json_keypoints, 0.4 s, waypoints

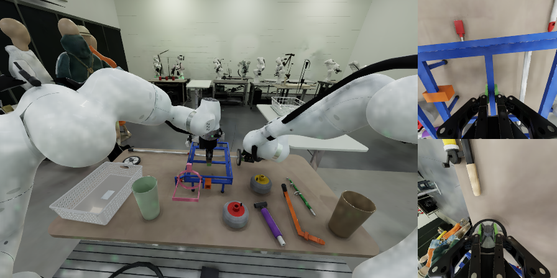R 648 -189 62, 47 31 -82, -87 -1 -50, 26. L 560 2 74, 6 1 -100, 100 2 6, 15. Camera -102 -27 571, 88 4 -47, 6 -100 1
{"right": {"points": [591.6, -226.7, 161.3, 668.3, -189.1, 73.9, 628.3, -189.4, 50.9]}, "left": {"points": [553.4, 1.2, 193.4, 578.0, 2.4, 74.7, 542.5, 1.8, 72.6]}}

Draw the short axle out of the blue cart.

{"right": {"points": [590.2, -307.5, 163.5, 655.4, -269.3, 69.7, 637.9, -269.4, 59.7]}, "left": {"points": [552.9, 1.4, 193.6, 569.6, 2.5, 74.4, 549.3, 2.2, 73.2]}}
